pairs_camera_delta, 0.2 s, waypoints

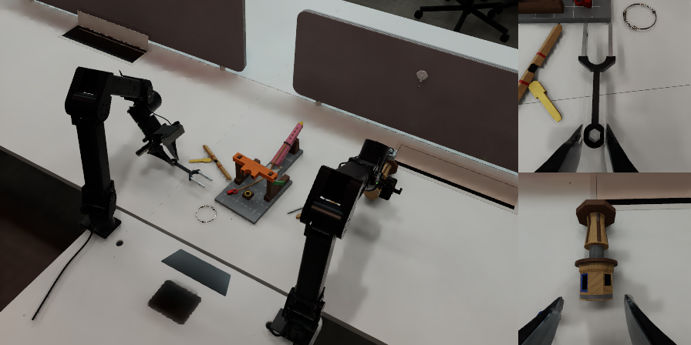R 316 30 1381, 34 11 93, 85 38 -35, 60. L -259 -40 1489, 51 80 31, -61 59 -53, 22. Camera 1125, 0 -67 -74

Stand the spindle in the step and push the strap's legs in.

R: position x=+5 y=+12 z=+24 rotation rx=+0.1 ry=-0.5 rz=-0.1 grip=+1 | L: position x=+0 y=+0 z=+0 rotation rx=+0.0 ry=+0.0 rz=+0.0 grip=-22
